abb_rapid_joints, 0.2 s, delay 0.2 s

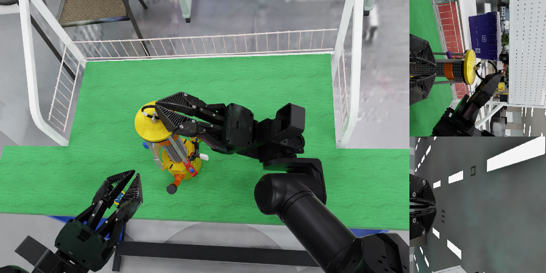R joints -32 -25 66 -64 -89 -44 76, 447 0 307, 1 78 62, 100 -2 0, 5. L joints 13 60 -52 -142 25 1 43, 351 61 215, 90 -40 -14, -41 -91 0, 11. Camera 160 -200 874, 38 19 -91, 10 -98 -16
T_ROB_R: MoveAbsJ [-31.7,-25.4,65.5,-64.1,-88.5,-44.1,76.4], vmax, fine, tool0;
T_ROB_R: g_MoveTo 4.9;
T_ROB_L: MoveAbsJ [13.4,60.0,-51.5,-142.5,25.4,0.5,43.0], vmax, fine, tool0;
T_ROB_L: g_MoveTo 11.4;

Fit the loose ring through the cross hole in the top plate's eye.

T_ROB_R: MoveAbsJ [-30.3,-20.9,63.5,-59.4,-92.4,-44.6,81.7], vmax, fine, tool0;
T_ROB_R: g_MoveTo 0.0;
